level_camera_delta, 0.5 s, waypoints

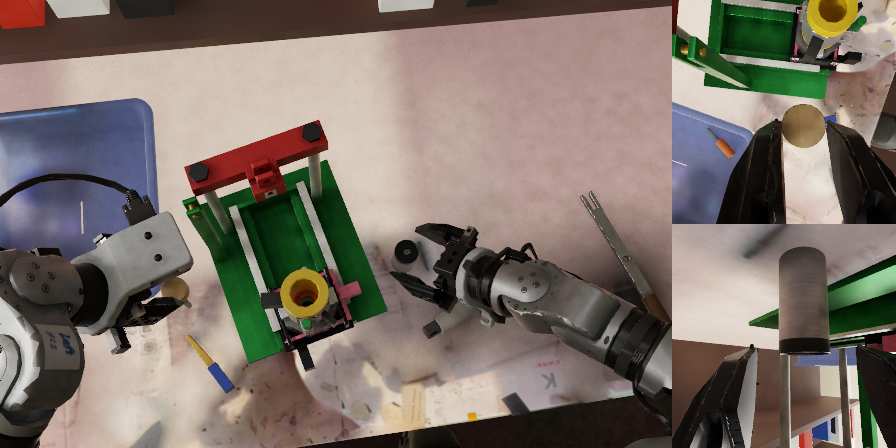R 86 838 204, -65 64 41, -53 0 -85, 54. L -153 674 129, 44 88 20, 46 -3 -89, 24. Camera 899, 0 96 27, 100 0 0

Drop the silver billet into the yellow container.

R497506503500501500499 L500500500500500500476
